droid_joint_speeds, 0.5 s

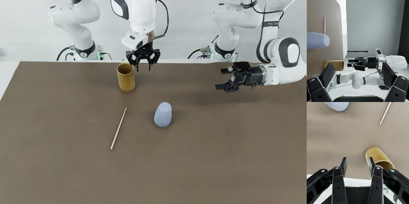R joints 13 -10 28 -123 5 114 34, 355 -68 189, -2 -1 -100, 11 -99 0, 48. L joints -22 -5 24 -141 -88 91 46, 471 222 243, 12 -99 0, 0 0 100, 88. Camera 1035 -52 876, -59 3 -81, 2 100 2

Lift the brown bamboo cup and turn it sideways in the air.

[0.06, -0.15, -0.02, -0.29, 0.09, 0.13, -0.06, 0.46, 0.00, 0.00, 0.00, 0.00, 0.00, 0.00, 0.00, 0.00]
